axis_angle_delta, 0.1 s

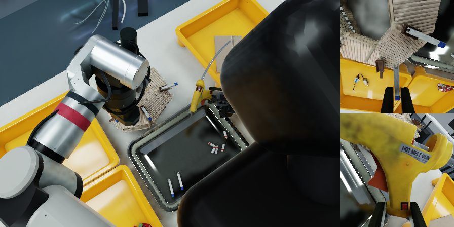R 302 -155 86, 74 40 -54, 66 -60 46, 29. L 373 132 177, -5 17 -98, -95 -31 -1, 6. Camera 89 156 891, 28 -19 -94, -57 -82 0

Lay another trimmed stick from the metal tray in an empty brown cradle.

right position: 0.0 0.0 0.0; gripper: 0.0
left position: 2.0 2.8 -0.3; rotation: 0.41 0.81 0.43 1.1; gripper: 0.0
